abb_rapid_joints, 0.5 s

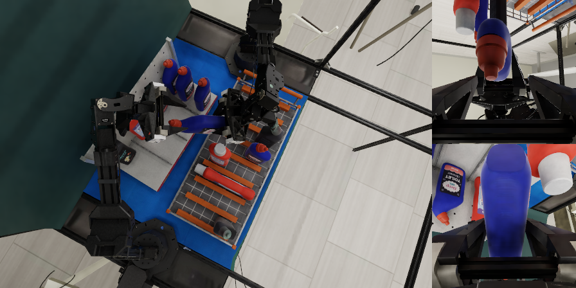R joints 22 13 -32 -35 100 -108, -52 -24 344, 48 29 -82, -52 86 0, 44. L joints 26 14 -38 -51 101 -111, 41 19 405, -66 -39 -65, 50 -86 1, 62. Camera -139 164 1029, 9 -19 -98, -90 -44 0
T_ROB_R: MoveAbsJ [22.1,13.4,-31.5,-34.5,99.8,-108.2], vmax, fine, tool0;
T_ROB_R: g_MoveTo 44.2;
T_ROB_L: MoveAbsJ [26.2,14.5,-38.0,-51.4,101.5,-110.7], vmax, fine, tool0;
T_ROB_L: g_MoveTo 62.0;

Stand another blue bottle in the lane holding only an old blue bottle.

T_ROB_R: MoveAbsJ [21.7,11.9,-30.9,-35.5,98.9,-107.3], vmax, fine, tool0;
T_ROB_R: g_MoveTo 0.0;
T_ROB_L: MoveAbsJ [24.4,12.7,-35.6,-51.2,99.9,-109.6], vmax, fine, tool0;
T_ROB_L: g_MoveTo 62.8;
